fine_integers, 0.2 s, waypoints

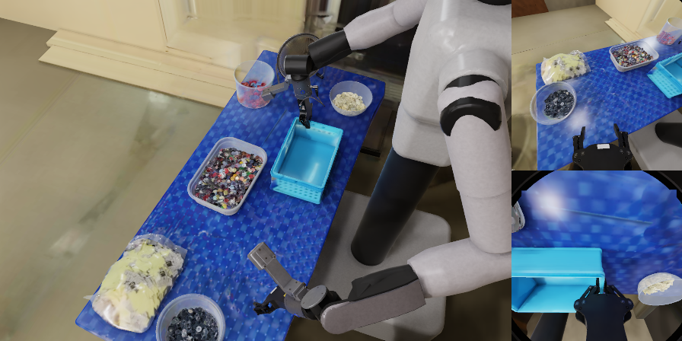R 316 -236 77, -26 1 -97, -3 -100 0, 7. L 254 417 164, 51 -25 -83, -40 -91 2, 70. Camera 165 760 1172, 19 -55 -81, -94 -33 0
31635,-23587,7727,-31127,478,4051,688,25389,41690,16369,28118,-5822,8581,7040

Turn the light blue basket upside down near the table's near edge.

31493,-23284,9117,-31136,503,4273,0,25389,41690,16369,28118,-5822,8581,7040
